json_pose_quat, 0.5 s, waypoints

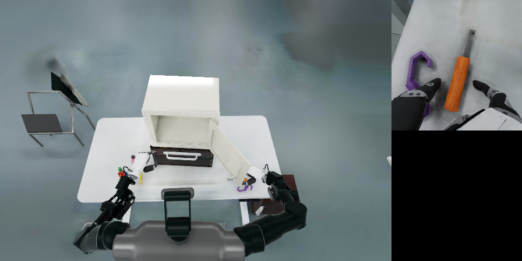R 392 -323 13, -13 48 -87, 96 28 0, 43, tips 10 107 204, 8 175 212, -5 121 139, -23 127 137, -41 133 146. L 432 159 176, 47 -72 -50, 82 15 55, 46, tips 4 101 200, 5 174 205, 14 120 137, 31 123 129, 49 129 136. Camera -140 -47 1267, 57 0 -82, 2 -100 1
{"right": {"position": [0.392, -0.323, 0.013], "rotation": [0.204, -0.582, -0.772, -0.155], "gripper": 0.043, "thumb": [0.010, 0.107, 0.204], "index": [0.008, 0.175, 0.212], "middle": [-0.005, 0.121, 0.139], "ring": [-0.023, 0.127, 0.137], "little": [-0.041, 0.133, 0.146]}, "left": {"position": [0.432, 0.159, 0.176], "rotation": [0.492, 0.648, 0.576, -0.073], "gripper": 0.046, "thumb": [0.004, 0.101, 0.200], "index": [0.005, 0.174, 0.205], "middle": [0.014, 0.120, 0.137], "ring": [0.031, 0.123, 0.129], "little": [0.049, 0.129, 0.136]}}

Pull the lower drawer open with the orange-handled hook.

{"right": {"position": [0.390, -0.322, 0.008], "rotation": [0.208, -0.578, -0.774, -0.154], "gripper": 0.000, "thumb": [0.010, 0.116, 0.202], "index": [0.007, 0.163, 0.210]}, "left": {"gripper": 0.045, "index": [0.005, 0.175, 0.205]}}
